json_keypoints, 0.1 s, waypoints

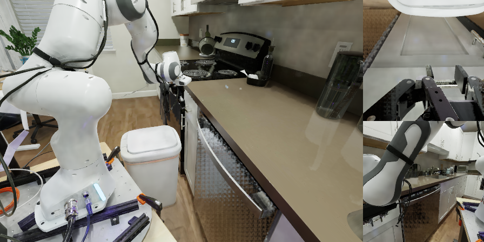R 612 278 -120, 20 -8 -98, 43 90 2, 35. Camera -23 -494 352, 55 68 -49, 78 -63 0
{"arm": {"points": [588.3, 287.5, -2.6, 600.5, 253.3, -120.2, 624.1, 303.0, -119.3]}}

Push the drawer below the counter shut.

{"arm": {"points": [605.3, 285.9, -6.1, 616.3, 250.3, -123.4, 639.9, 299.8, -123.4]}}
